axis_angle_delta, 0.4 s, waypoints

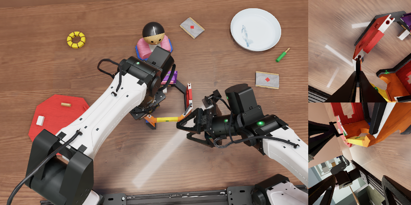R 192 -33 124, 5 86 -50, -26 -48 -84, 68. L 268 77 119, 4 1 -100, 57 -82 1, 5. Camera 30 52 850, 33 0 -94, -6 -100 -2

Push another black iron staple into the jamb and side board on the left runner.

right position: 0.0 0.0 0.0; rotation: -0.52 0.34 -0.78 0.1; gripper: 6.9
left position: -0.1 0.0 -0.6; rotation: -0.28 0.32 -0.91 3.9; gripper: 0.0
